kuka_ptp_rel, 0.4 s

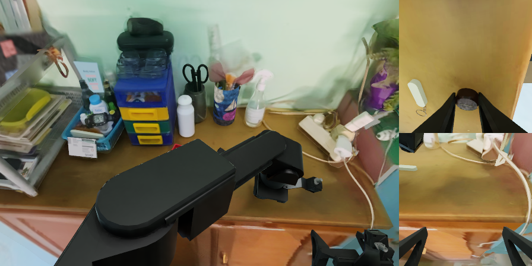R joints 3 5 -2 -113 -6 -1 43, 437 -240 14, 92 -2 -39, -2 -100 0, 99. L joints 79 9 -96 39 60 -46 -69, 545 -87 23, 18 7 -98, -97 17 -16, 29. Camera 240 63 550, 69 2 -72, 2 -100 -1

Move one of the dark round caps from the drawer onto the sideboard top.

L: PTP_REL {A1 0.12, A2 0.07, A3 -1.04, A4 -0.32, A5 0.29, A6 0.02, A7 0.67}
L: GRIP(0.0)
